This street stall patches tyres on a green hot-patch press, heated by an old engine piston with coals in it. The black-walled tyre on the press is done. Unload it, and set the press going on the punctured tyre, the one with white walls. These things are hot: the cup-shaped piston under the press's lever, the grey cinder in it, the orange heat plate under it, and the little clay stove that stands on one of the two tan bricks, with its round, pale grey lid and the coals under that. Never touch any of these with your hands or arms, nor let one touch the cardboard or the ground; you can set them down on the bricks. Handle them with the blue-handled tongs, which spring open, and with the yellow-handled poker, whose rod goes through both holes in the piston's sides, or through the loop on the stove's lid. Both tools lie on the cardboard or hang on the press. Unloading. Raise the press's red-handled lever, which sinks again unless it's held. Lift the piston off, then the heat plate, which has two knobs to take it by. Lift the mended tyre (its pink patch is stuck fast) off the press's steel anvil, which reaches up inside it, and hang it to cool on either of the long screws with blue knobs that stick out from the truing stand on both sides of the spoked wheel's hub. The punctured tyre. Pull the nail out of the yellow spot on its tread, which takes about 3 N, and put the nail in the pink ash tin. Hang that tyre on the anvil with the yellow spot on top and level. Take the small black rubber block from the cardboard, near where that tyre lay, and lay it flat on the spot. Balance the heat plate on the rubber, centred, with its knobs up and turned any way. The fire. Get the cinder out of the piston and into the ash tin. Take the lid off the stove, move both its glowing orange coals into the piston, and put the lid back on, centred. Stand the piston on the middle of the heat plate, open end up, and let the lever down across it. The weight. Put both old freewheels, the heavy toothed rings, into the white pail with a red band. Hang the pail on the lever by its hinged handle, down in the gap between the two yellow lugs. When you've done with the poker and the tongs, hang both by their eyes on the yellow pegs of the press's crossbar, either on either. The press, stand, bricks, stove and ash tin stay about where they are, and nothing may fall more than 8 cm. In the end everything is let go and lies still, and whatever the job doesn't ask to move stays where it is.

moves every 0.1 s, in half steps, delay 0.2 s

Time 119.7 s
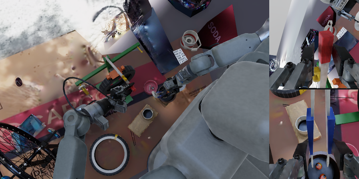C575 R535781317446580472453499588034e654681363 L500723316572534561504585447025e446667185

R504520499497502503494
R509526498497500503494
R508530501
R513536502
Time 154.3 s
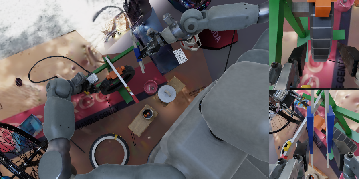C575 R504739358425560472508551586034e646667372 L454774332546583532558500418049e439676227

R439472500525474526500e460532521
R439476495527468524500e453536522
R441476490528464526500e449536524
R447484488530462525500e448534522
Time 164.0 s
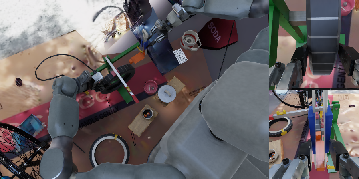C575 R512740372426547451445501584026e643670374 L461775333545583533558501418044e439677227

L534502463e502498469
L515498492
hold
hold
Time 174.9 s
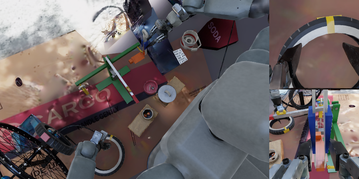C575 R512740372426547451445501584026e643670374 L453822254512598514588495454066e447677187

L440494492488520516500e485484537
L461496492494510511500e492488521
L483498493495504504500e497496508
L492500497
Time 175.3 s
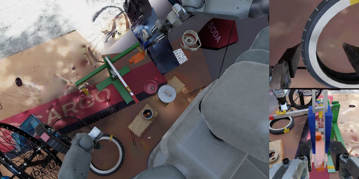C575 R512740372426547451445501584026e643670374 L441822252501600501578500438066e443674196

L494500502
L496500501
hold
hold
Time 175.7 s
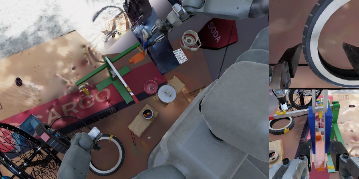C575 R512740372426547451445501584026e643670374 L439822251501600500578499437066e442674198

L496500501
L496500501
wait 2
L491508505501508502500
L485516508500514500500
L481532509499520498500
L477544510498524501500
L484550500498514501500
L495552494
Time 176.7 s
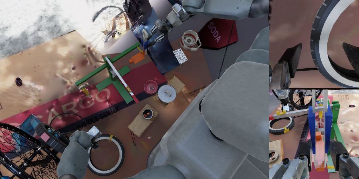C575 R512740372426547451445501584026e643670374 L436826255500600501570500428066e441676202

L498554491
L499552496
L497530497500498500460
L497510497500498500460
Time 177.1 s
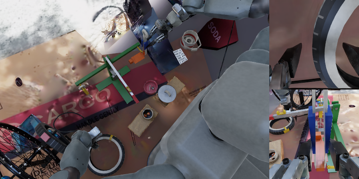C575 R512740372426547451445501584026e643670374 L435836254500600500566500425066e441682209

L498502501500500500460
L500500503500500500475
L501500502500500500479
L501500502501500502479
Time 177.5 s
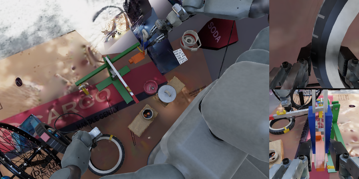C575 R512740372426547451445501584026e643670374 L435839254500600499567499426032e442684210

L501500502501500502479
L501488502
L500474500
L498446501
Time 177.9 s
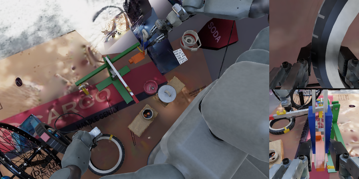C575 R512740372426547451445501584026e643670374 L435838254500600500567500426032e442683209

L501426502
L503418503
L505416506
L505450503
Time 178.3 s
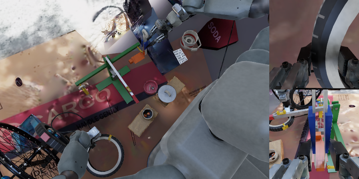C575 R512740372426547451445501584026e643670374 L434827254499600499567500426032e441677204

L505482506
L507500499
hold
hold
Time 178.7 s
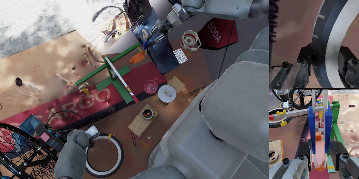C575 R512740372426547451445501584026e643670374 L435819255499600500567501426032e441671199

L503500500502500499490e500498494
L508500506513498499490e506498479
L514496517525496502490e513494457
L523488520533492501490e521492439
L529476530543488500490e527490428
L523456538551484503490e535486419
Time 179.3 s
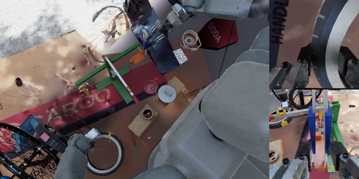C575 R512740372426547451445501584026e643670374 L435818258498599513568511428032e443670194

L517436538553480506490e541484416
L512420532552476508490e545480418
L504410526549472507490e547480427
L497406518545472506490e547480435
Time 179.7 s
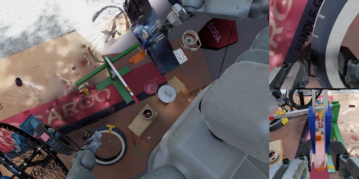C575 R512740372426547451445501584026e643670374 L437807266489587548575539447032e450667178

L492410509539476505490e540480446
L488424505529480506490e532484461
L494456500517486504490e520490477
L501482502507496499490e508496491
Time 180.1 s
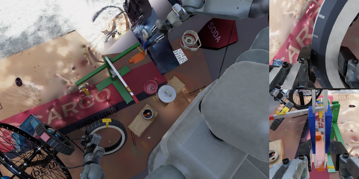C575 R512740372426547451445501584026e643670374 L434788269473568568579556476032e459663165

L503494503
L497496503
hold
hold
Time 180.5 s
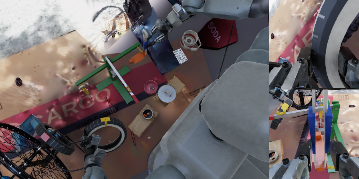C575 R512740372426547451445501584026e643670374 L434785269470564571580557481032e461662163

hold
L498498507501500502490e495504504
L495498531505502506490e483512520
L493498565512508511490e468530539
L501498598520510514490e459550557
L513498621529508512490e460572570
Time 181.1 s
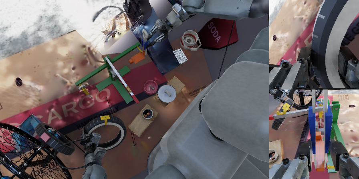C575 R512740372426547451445501584026e643670374 L434784274470561573578560482032e459665166

L538498640535508507490e468594576
L551494647541502504490e483614578
L564492640547494499490e505632575
L571492621547486493490e532642567
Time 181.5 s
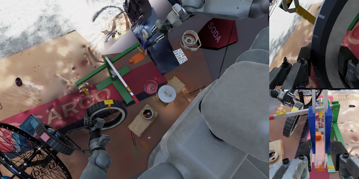C575 R512740372426547451445501584026e643670374 L438782300470540586572569493032e452680180

L565496592545478487490e555640553
L554498562542472484490e572630543
L539506532535468482490e582614529
L528512510525468483490e580590518
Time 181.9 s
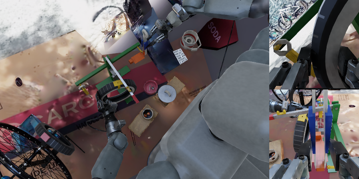C575 R512740372426547451445501584026e643670374 L452779324461511591575562525032e458707193

L517512495518474487490e566564511
L509510492510484494490e542536506
L500506494503492497490e518516500
hold
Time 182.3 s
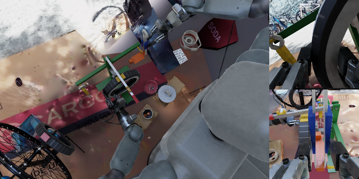C575 R512740372426547451445501584026e643670374 L458780327444501583573548549032e472724198

hold
hold
hold
hold
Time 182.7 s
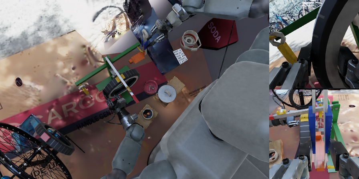C575 R512740372426547451445501584026e643670374 L458781326442501582572547551032e474726198

hold
L494496508
L488492513
L480492523
L475492530
L475496532
L474498531
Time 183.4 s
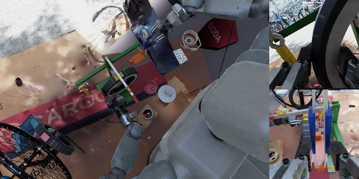C575 R512740372426547451445501584026e643670374 L455780330442501582573547551032e473726199

L482510521
L485520513
L494534505
L496538501
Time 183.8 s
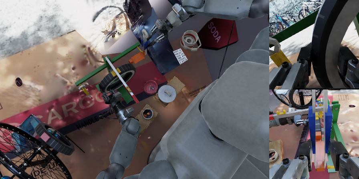C575 R512740372426547451445501584026e643670374 L452781335442500582572547551032e473727203

L497536500
L500534497
L500522497498500501529
L499508498498500501529
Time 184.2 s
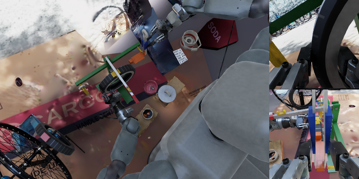C575 R512740372426547451445501584026e643670374 L451787336442500582572546551032e475729206

L499502498500500500523
L500502497500500500507
hold
hold
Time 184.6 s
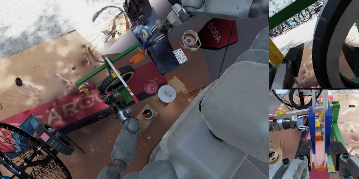C575 R512740372426547451445501584026e643670374 L451788336442500581572547551059e476730207

L499504498
L511502482495506497500
L523500466491512492500
L530494447487520488500
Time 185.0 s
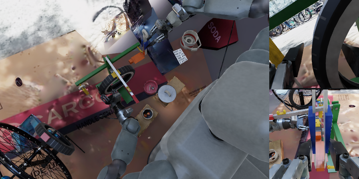C575 R512740372426547451445501584026e643670374 L451788335443501582573547551059e475729206

L535490446485522486500
L529486451487518488500
L509466447485522486500
L486450432480526483500
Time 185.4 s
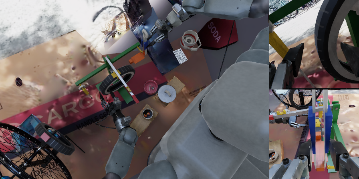C575 R512740372426547451445501584026e643670374 L456788325454513588582545536059e468718193

L479458457489516491500
L499476496
L512498505
L504502499
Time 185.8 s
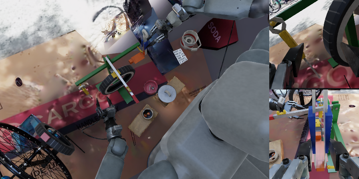C575 R512740372426547451445501584026e643670374 L454782315467525591589541521059e461702181

hold
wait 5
L498502501e503502500
L497506503e504508499
L493512504500498497500e510512496
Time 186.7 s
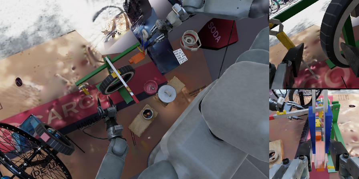C575 R512740372426547451445501584026e643670374 L455782315468525591589540521059e462703181

L487520503499498496500e516518494
L480526502499496493500e523522490
L470532497498496491500e529526488
L465540491496494490500e535528485
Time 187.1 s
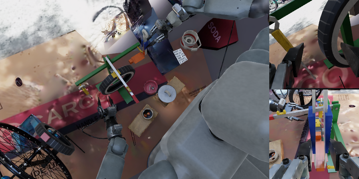C575 R512740372426547451445501584026e643670374 L455784316469526591590538520059e464705180

L457544482496492490500e541530483
L455550470497492487500e548532479
L448558455495488486500e553530475
L440564438494486484500e558528473
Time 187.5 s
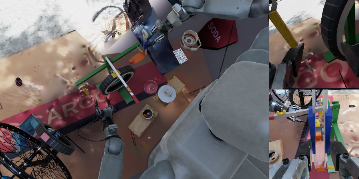C575 R512740372426547451445501584026e643670374 L450792315469531590593530522059e471711177

L441570421494484484500e564526470
L436574397491482484500e569520466
L442578376490482482500e572516464
L444576355490480482500e575510461
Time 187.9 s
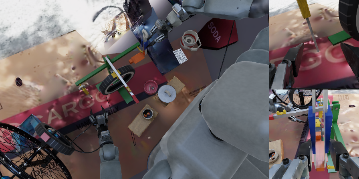C575 R512740372426547451445501584026e643670374 L440805303466538586594520528059e483716171

L451574335490478482500e576504463
L460570317490476482500e578498461
L469564304488476484500e576492463
L481556293490476485500e573486462
